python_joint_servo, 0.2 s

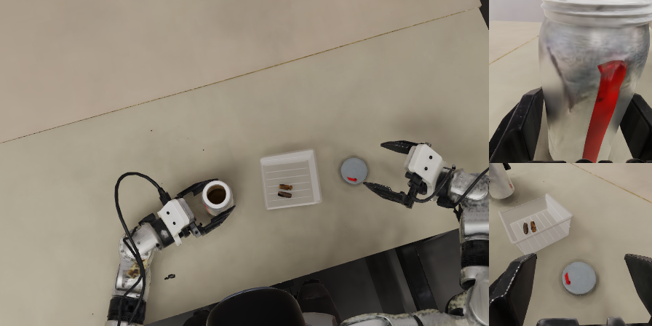R joints -1 -72 -2 21 54 -6 67, 268 -273 104, 56 71 -43, 78 -63 -1, 71. L joints -24 27 -22 13 -25 -7 -50, 291 -2 64, 32 -94 -8, -95 -32 -4, 50. Camera 55 17 1228, 24 -6 -97, -25 -97 0
right.servo_j([-0.010, -1.257, -0.041, 0.364, 0.950, -0.097, 1.176])
right.gripper.move(0.071)
left.servo_j([-0.423, 0.471, -0.386, 0.224, -0.441, -0.128, -0.875])
left.gripper.move(0.050)

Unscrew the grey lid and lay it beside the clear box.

right.gripper.move(0.072)
left.servo_j([-0.413, 0.452, -0.390, 0.281, -0.449, -0.169, -0.913])
left.gripper.move(0.008)
